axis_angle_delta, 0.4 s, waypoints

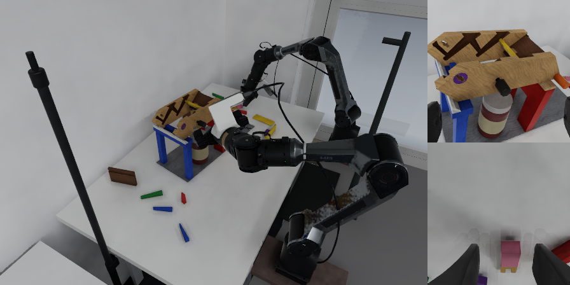R 453 -350 33, 24 23 -94, -71 71 0, 38. L 309 201 294, 75 -59 -29, -55 -81 21, 88. Camera -27 787 775, 38 -68 -63, -87 -49 0

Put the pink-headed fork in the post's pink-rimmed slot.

right position: 0.2 0.6 -1.5; rotation: 0.72 -0.22 -0.66 1.0; gripper: 3.8
left gripper: 8.8
